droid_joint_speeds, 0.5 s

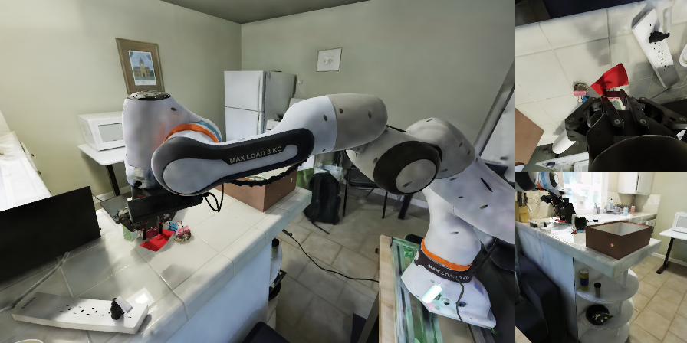R joints 38 51 -6 -48 -3 111 55, 696 459 108, 25 3 -97, 31 94 11, 33. Camera 262 676 471, 45 -79 -42, -86 -51 2

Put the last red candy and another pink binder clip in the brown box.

[-0.07, -0.04, 0.05, 0.03, 0.06, -0.06, -0.05, 1.00]
